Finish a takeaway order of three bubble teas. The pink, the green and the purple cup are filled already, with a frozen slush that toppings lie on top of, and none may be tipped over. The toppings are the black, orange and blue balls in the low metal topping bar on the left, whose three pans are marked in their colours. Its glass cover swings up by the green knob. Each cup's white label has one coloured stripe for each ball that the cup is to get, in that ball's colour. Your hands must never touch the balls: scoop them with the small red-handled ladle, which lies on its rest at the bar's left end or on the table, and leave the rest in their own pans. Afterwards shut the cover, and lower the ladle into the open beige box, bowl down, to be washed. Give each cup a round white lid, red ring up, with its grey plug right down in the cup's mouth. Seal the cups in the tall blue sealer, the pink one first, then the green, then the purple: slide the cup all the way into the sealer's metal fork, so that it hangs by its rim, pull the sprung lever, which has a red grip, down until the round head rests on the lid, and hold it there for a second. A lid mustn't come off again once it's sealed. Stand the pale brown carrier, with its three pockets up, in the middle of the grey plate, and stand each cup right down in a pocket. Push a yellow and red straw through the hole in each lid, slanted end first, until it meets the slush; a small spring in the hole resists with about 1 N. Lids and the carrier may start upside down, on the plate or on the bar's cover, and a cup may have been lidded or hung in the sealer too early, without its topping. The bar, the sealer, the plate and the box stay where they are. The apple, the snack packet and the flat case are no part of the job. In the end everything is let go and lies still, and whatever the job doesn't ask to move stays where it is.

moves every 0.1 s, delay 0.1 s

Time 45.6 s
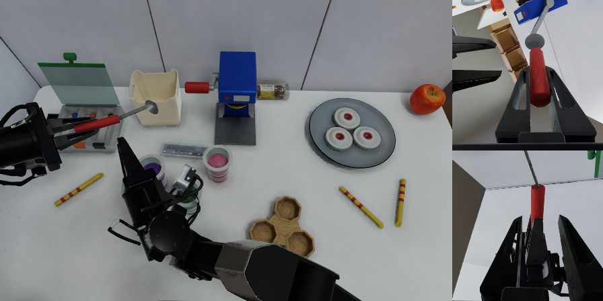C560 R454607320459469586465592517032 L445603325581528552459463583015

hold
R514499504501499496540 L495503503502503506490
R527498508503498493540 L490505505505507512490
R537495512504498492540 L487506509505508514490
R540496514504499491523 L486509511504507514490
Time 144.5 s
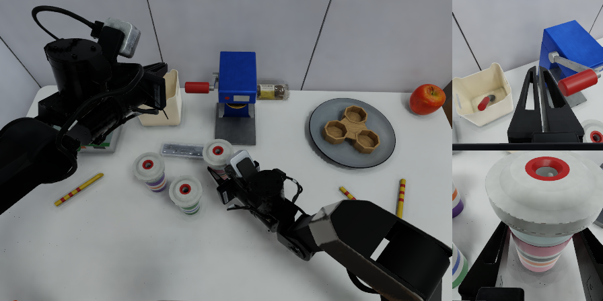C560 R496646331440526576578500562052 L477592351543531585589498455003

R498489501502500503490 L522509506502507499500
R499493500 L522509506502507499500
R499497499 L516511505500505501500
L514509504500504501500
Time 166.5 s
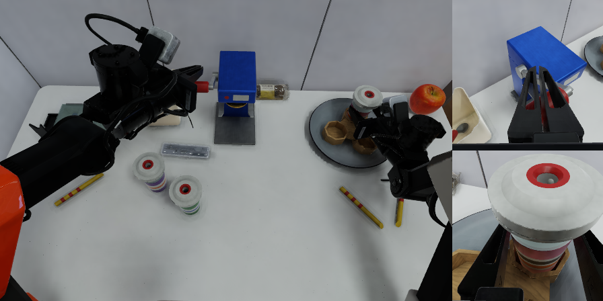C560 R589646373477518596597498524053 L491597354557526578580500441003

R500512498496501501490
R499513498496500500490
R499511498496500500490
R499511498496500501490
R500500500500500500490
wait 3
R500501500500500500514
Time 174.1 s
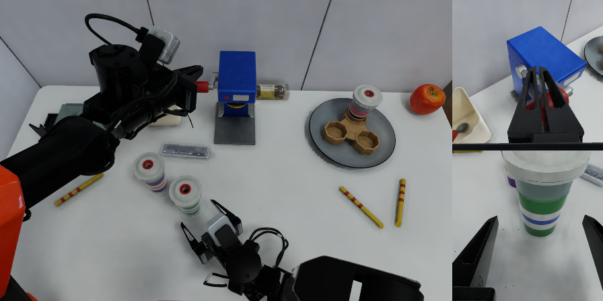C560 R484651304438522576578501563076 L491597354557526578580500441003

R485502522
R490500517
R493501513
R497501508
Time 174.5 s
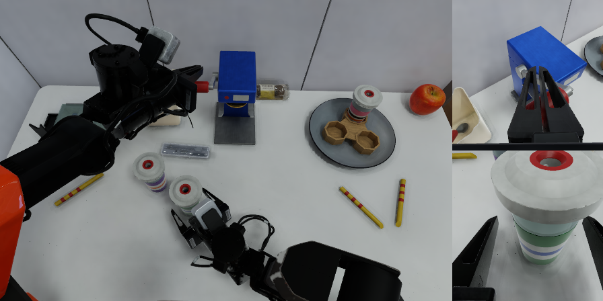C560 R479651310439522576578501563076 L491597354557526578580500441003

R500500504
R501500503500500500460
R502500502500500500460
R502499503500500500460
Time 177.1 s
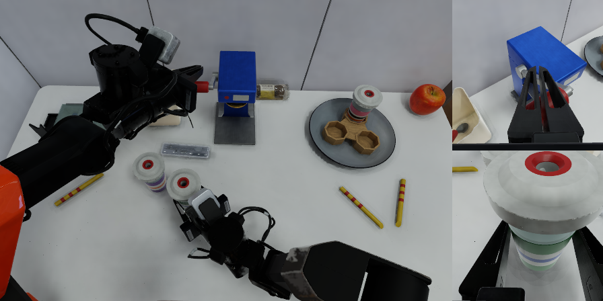C560 R480644312440522577579500562052 L491597354557526578580500441003

R523501529499510500490
R525502531500511500490
R525503531500511500490
R524504531499511500490
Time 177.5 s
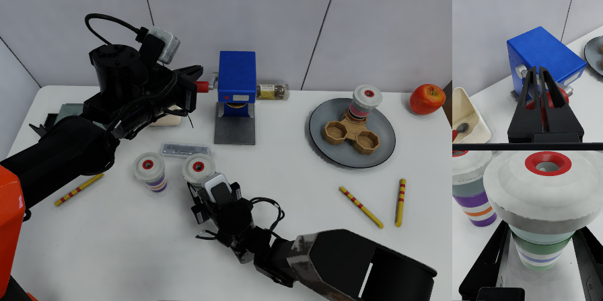C560 R489644323451522584587500550052 L491597354557526578580500441003

R524505531499511500490
R524505531499511500490
R524506530499511499490
R524506530499511499490
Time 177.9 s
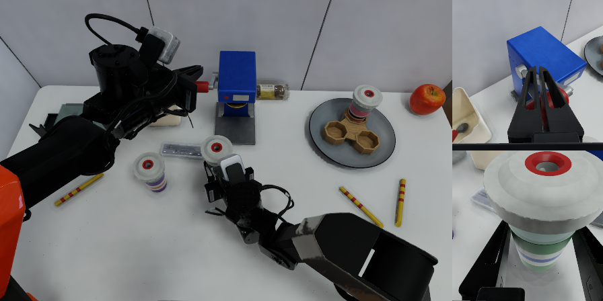C560 R498644334464522591593500537052 L491597354557526578580500441003

R515505519499507500490
R512504517499505500490
R511505517499505499490
R511505518499505499490
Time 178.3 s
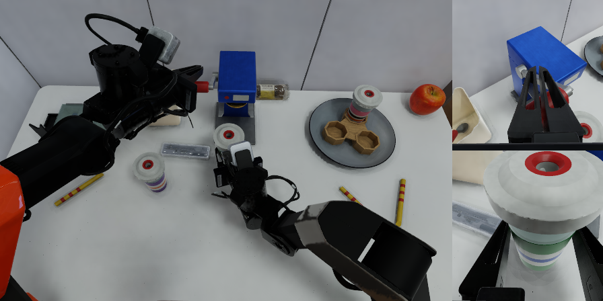C560 R504644342472522593596500529052 L491597354557526578580500441003

R509505514499504499490
R505504512
R503504511
R503504511
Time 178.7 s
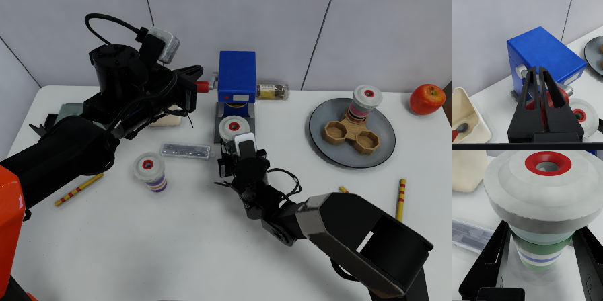C560 R506644347476522594597500525052 L491597354557526578580500441003

R502505509
R502505509499501500490
R501505508
R501505508
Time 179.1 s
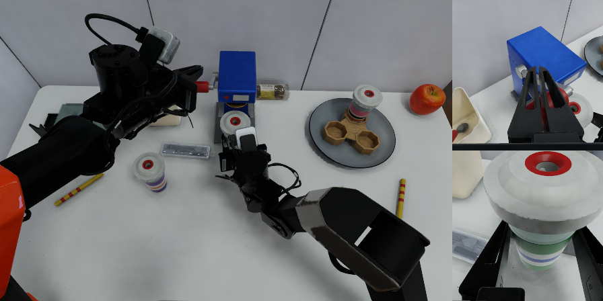C560 R506644350477522595597501524052 L491597354557526578580500441003

R501504506
R502504503
R501504501
R501504501
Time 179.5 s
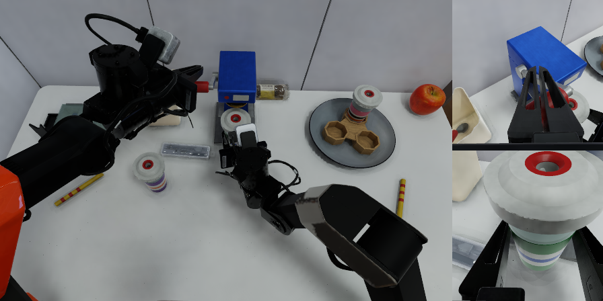C560 R507644351477522595597501524052 L491597354557526578580500441003

R501504501
R501504500
R500503500
R500502500
hold
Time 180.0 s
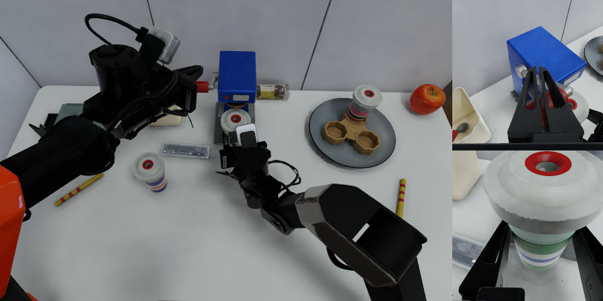C560 R507645351477523595597500524052 L491597354557526578580500441003

hold
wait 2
R500500503
R500500506
R501500508
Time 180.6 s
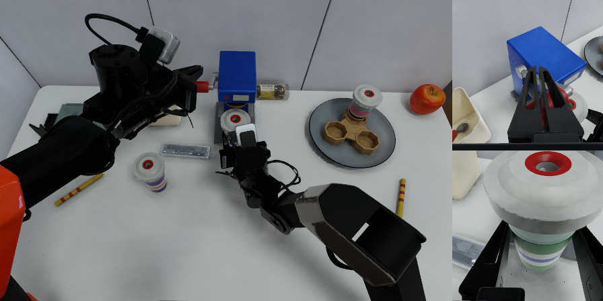C560 R507645352476523594597501524052 L491597354557526578580500441003

R501500509
R500500505
R500500505
R500500506
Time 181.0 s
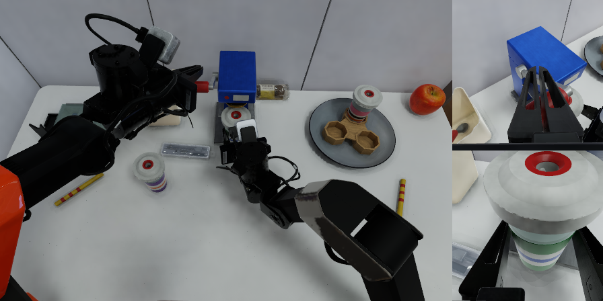C560 R507645354476523594597501524052 L491597354557526578580500441003

R501500506
R501499507
R500499507
R500499506
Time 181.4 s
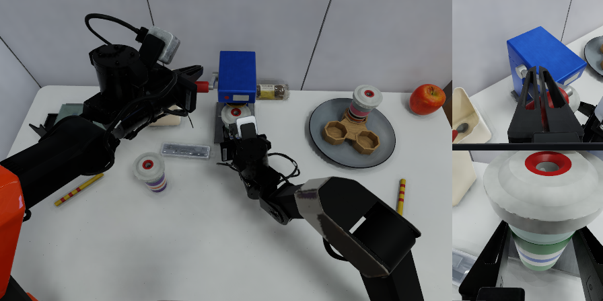C560 R507645357476523594597501524052 L491597354557526578580500441003

R500500506
R500500507
R500500506
R501499507
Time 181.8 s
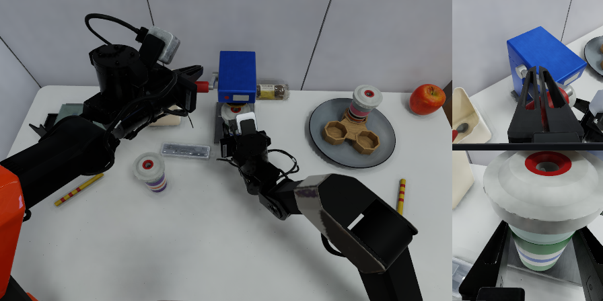C560 R507646359477523594597501524052 L491597354557526578580500441003

R500499507
R500499506
R500499506
R500500507
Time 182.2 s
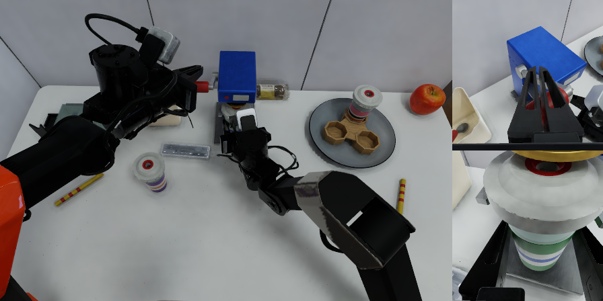C560 R507646362476523594597501524052 L491597354557526578580500441003

R500499506
R500500507
R500499507
R500499505
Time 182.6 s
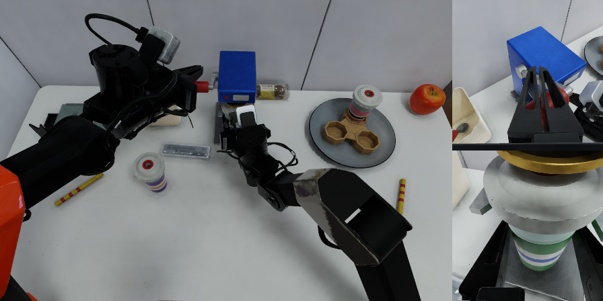C560 R507646364477523594597501524052 L491597354557526578580500441003

R500499504
R500499505
R500499504
R500500500
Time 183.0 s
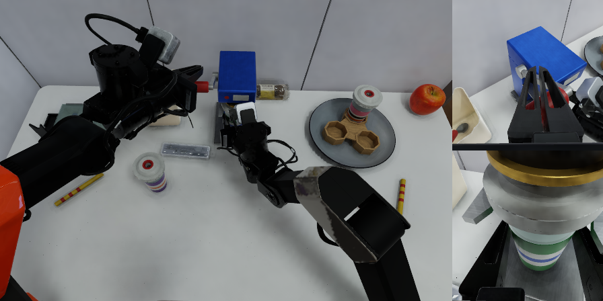C560 R507646365477523594597501524052 L491597354557526578580500441003

hold
hold
hold
R499502500 L502510497
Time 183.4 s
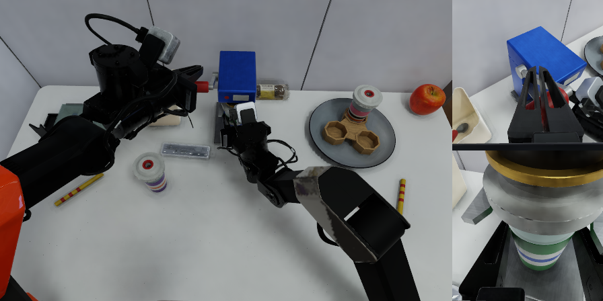C560 R507646365477523594597501524052 L491597354557526578580500441003

R498505499 L503520494
R498507499 L502527490
R498509498 L502526488
R498508498 L501518491
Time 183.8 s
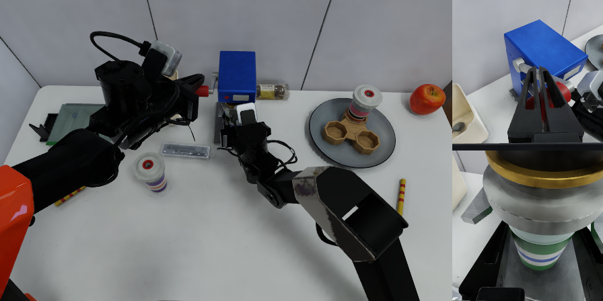C560 R507646366477521595597502524052 L491603352558523578581500441003

R499507499499500498514 L501517493
R499506499499500498513 L501517494
R499505499499500499510 L501517495
R500507498 L501516496
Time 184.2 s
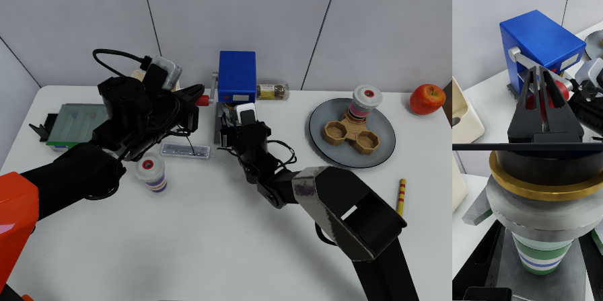C560 R507645366477520595597501524063 L491607350558523578580500441003

R500507498 L501516497
R500507498 L501514497
R499505499 L501514498
R499504499 L501515498
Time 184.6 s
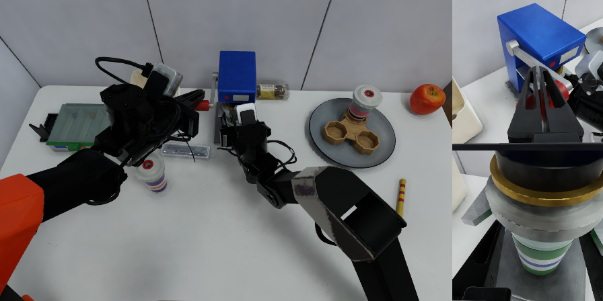C560 R507646366477521595597501523063 L491609349558523578580500441003

R499502499 L501516498498499502500
L501517498497499502500
L501518499497500502500
L501517499497501502500
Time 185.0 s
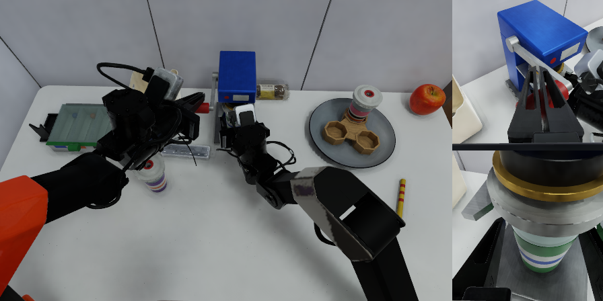C560 R507647365477521595597501524063 L491611349557522579581500441003

L501515499497500502500
L501512499
L501511499
L501510499
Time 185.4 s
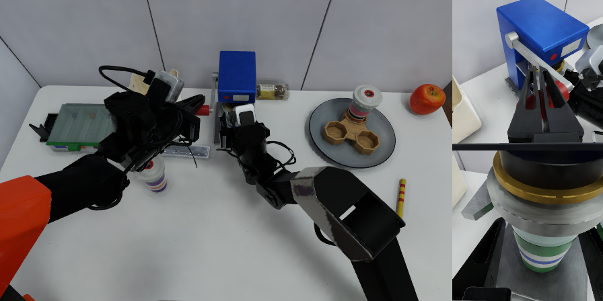C560 R507647365477522595597501524063 L491612349557523579581501441003

L501511499
L501510499
L501509499
L501509499
L501508500
L501508500
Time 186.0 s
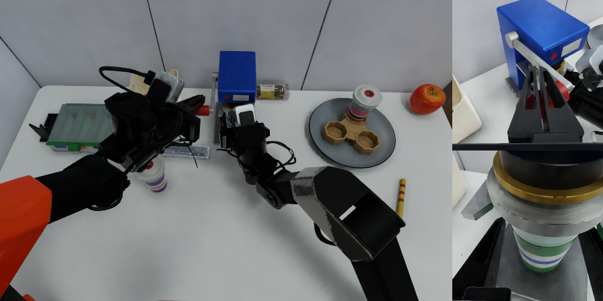C560 R507647365477522595597501524063 L491612349557523579581501442003

L501508500
L501508500
L501508500
L501508500
L501508500
L501508500
L501508500
L501508500
L500497503
L498486506
L498475509
L499464511
R500500500500500500460 L498454512504500498500
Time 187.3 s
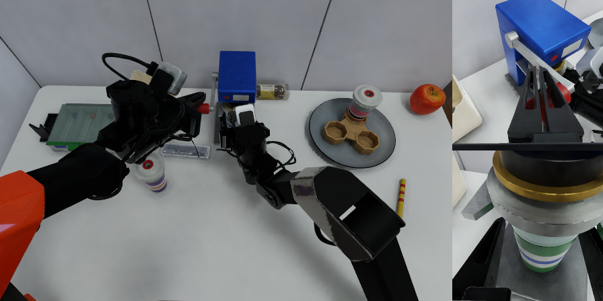C560 R507647365477522595597501524063 L491608351556529577581500441003

R500500500500500500460 L498451511504500498500
R500500500500500500460 L498465507504500498500
R500500500500500500460 L498478504504500498500
R500500500500500500460 L498488502503500498500
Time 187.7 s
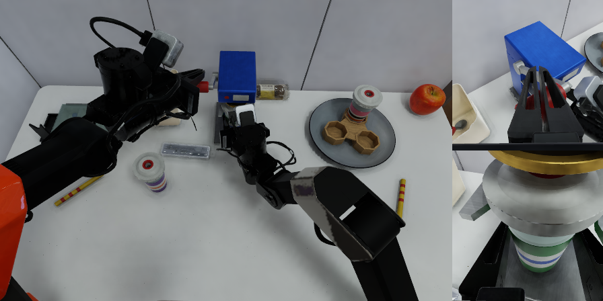C560 R507647366478522595597500523052 L491600353557529577581500441003

L498485501504499498500
R500496495 L498484501504499498500
R500492491 L498484500504500498500
R499494478 L498486500504500498500
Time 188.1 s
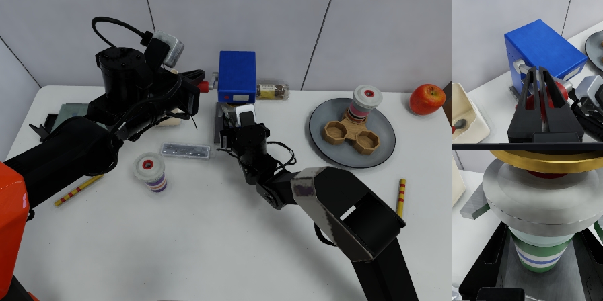C560 R507647364478522595597500523052 L491599354557529577581500441003

R499494468 L498491500
R499495465 L499494500
R500494470 L499496499
R501494476
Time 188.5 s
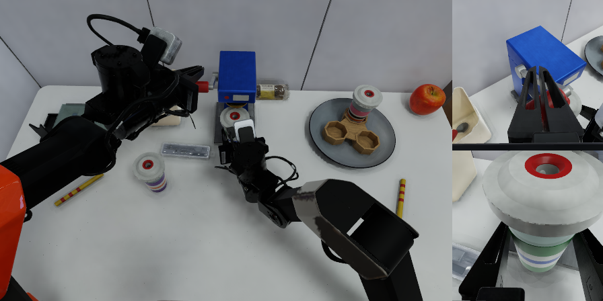C560 R507648352477525594597498524052 L491597354557526578581500441003

R500491488
R500483494502500503490
R501480495502501503490
R501479495503501502490
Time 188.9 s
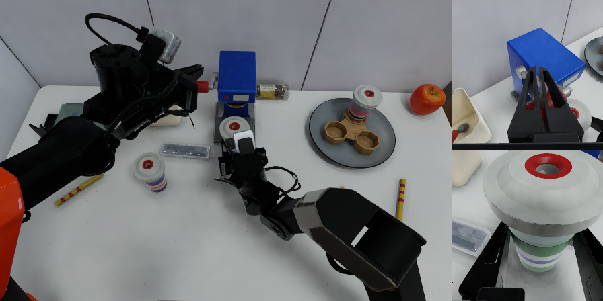C560 R507647347477526594597499524052 L491597354557526578581500441003

R500481495503500502490
R501484496
R501485496
R500484497502501502490
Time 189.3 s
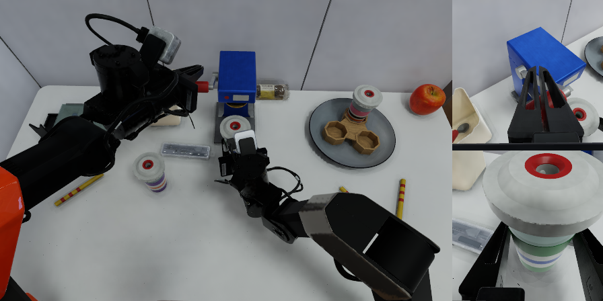C560 R507643345477525594597499524052 L491597354557526578581500441003

R500484497
R500485498502501502490
R500486500503501503490
R500488501503501503490
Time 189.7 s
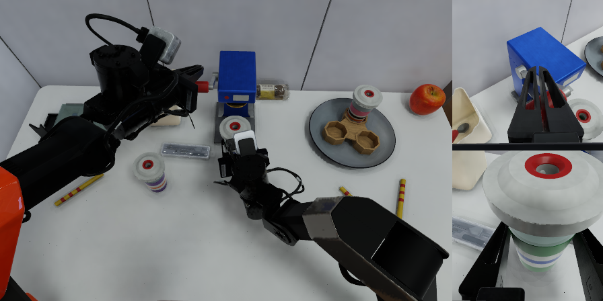C560 R506642344477526594597498524052 L491597354557526578581500441003

R500490502502501502490
R500491501
R500490501502500502490
R500491501502500502490
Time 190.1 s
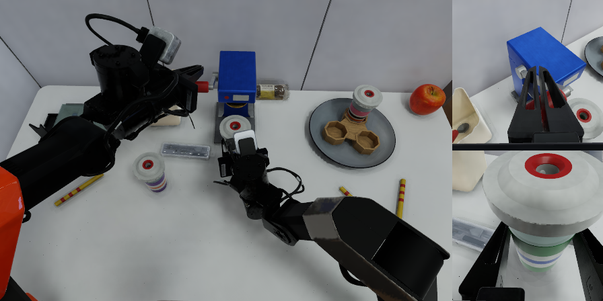C560 R507641344477525594597499524052 L491597354557526578581500441003

R500494501
R500498501
hold
hold
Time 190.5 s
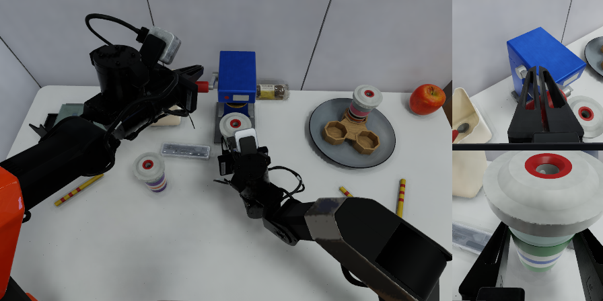C560 R506639344477523594597499524052 L491597354557526578581500441003

hold
R514499500
R527498500
R537498500
R540500499
R538500497
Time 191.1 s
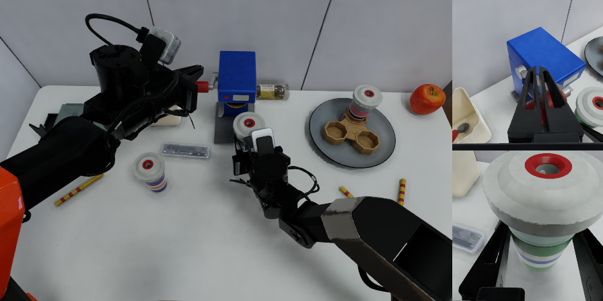C560 R517638344476523594597500524052 L491597354557526578581500441003

R538500497
R538499498
R539500498
R539500499
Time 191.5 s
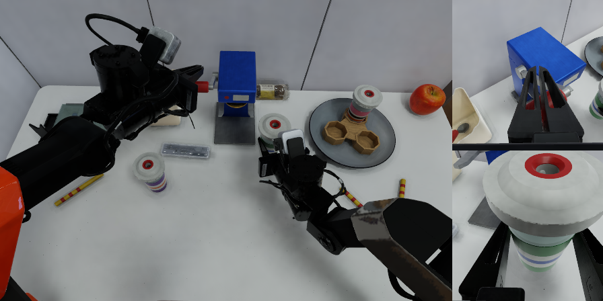C560 R531637342476523594597500525052 L491597354557526578581500441003

R539500500
R538500504
R538499507
R537499512
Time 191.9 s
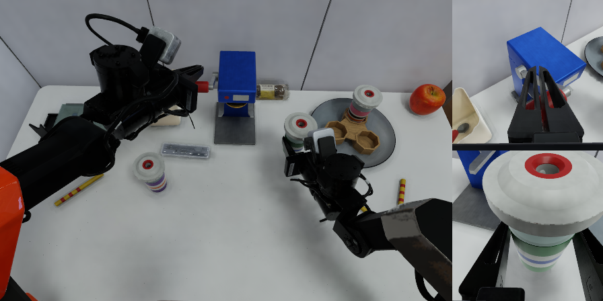C560 R544637343476523594597500525052 L491597354557526578581500441003

R536499514
R534499517
R532498520
R531498522
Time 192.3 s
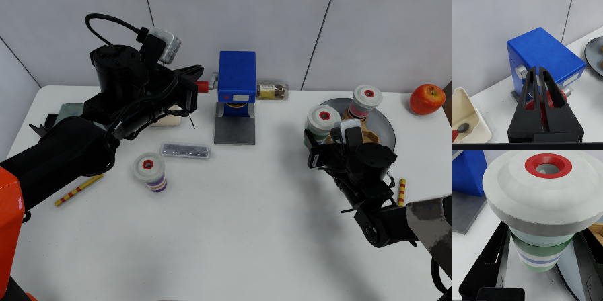C560 R557635349476523594597500525052 L491597354557526578581500441003

R530501521
R521502514
R517502512
R515501511
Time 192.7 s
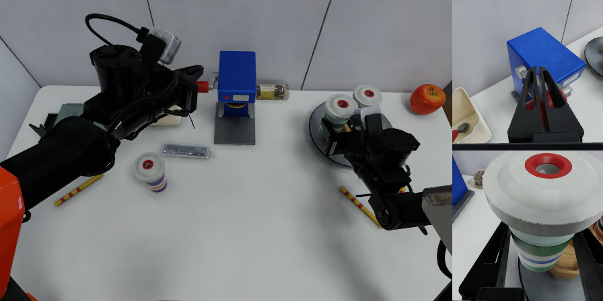C560 R565635355477523595597500524052 L491597354557526578581500441003

R517501511
R515502510
R509503506
R507505505
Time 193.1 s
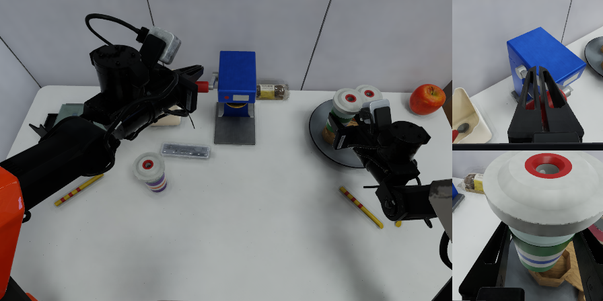C560 R570635358477523595597500523052 L491597354557526578581500441003

R506506504
R508506505
R507506505
R507505505
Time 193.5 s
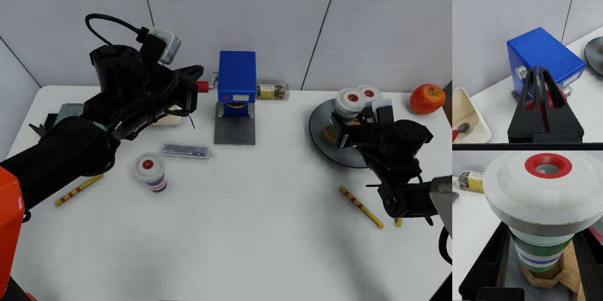C560 R572636360477523594597500524052 L491597354557526578581500441003

R507505505
R505504503
R503503502
R501502501
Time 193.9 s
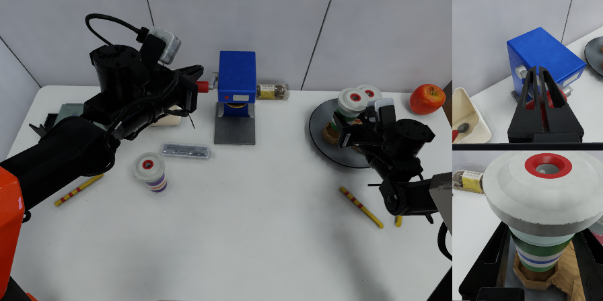C560 R573637361477523594597500524052 L491597354557526578581500441003

R501502501
R501502501
R501502501
hold
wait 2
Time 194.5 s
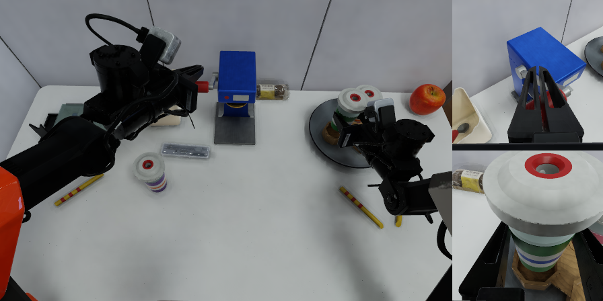C560 R574638361477523594597500524052 L491597354557526578581500441003

hold
R500502498
R498504497
R498507496
R498510496
R498510496
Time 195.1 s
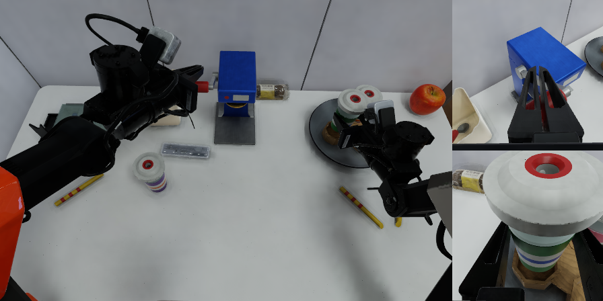C560 R574638360477522595597500524052 L491597354557526578581500441003

R498509497
R499509497
R499510498
R498509498
